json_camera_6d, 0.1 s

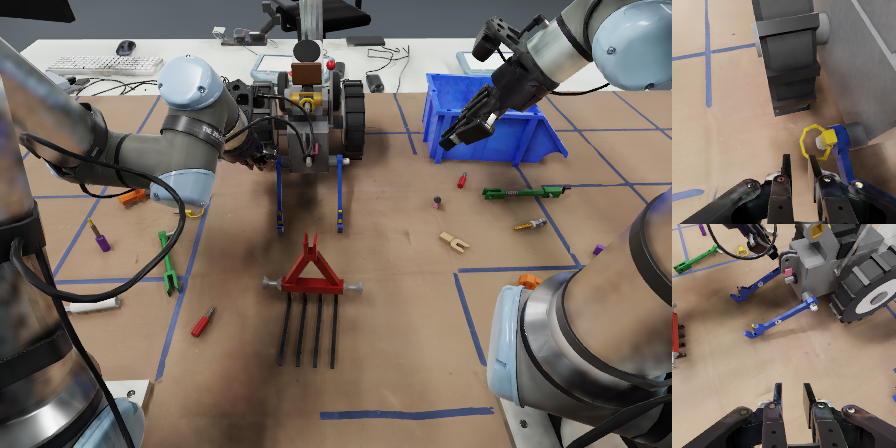R 190 -143 657, -55 44 71, 33 -67 67, 22. L -167 -124 809, 9 18 98, 99 12 -11, 18. Camera 562, 1 -71 -70
{"right": {"position": [0.190, -0.143, 0.657], "rotation": [-0.765, -0.603, -0.226, 0.328, -0.667, 0.669], "gripper": 0.022}, "left": {"position": [-0.167, -0.124, 0.809], "rotation": [0.139, -0.975, 0.172, 0.987, 0.121, -0.109], "gripper": 0.018}}

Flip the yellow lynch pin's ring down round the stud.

{"right": {"position": [0.190, -0.143, 0.656], "rotation": [-0.765, -0.604, -0.225, 0.328, -0.665, 0.671], "gripper": 0.022}, "left": {"position": [-0.164, -0.124, 0.811], "rotation": [0.138, -0.976, 0.170, 0.987, 0.121, -0.108], "gripper": 0.018}}
